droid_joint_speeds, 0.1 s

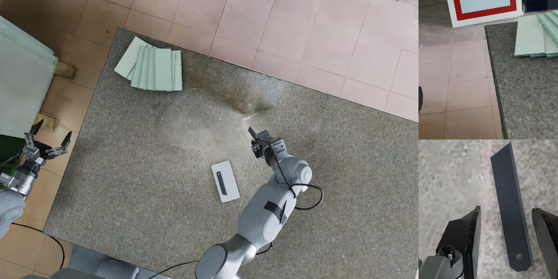R joints 36 52 -125 28 93 -12 -63, 686 -465 35, 33 29 -90, 66 -75 0, 35. L joints 65 -48 -21 -131 -51 33 -29, 542 220 164, 95 -12 -29, -13 -99 -1, 100. Camera 537 -326 1226, 9 3 -100, 26 -96 -1

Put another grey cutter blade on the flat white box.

[-0.15, 0.05, 0.03, -0.18, 0.03, 0.03, -0.05, 0.65, 0.00, 0.00, 0.00, 0.00, 0.00, 0.00, 0.00, 0.00]
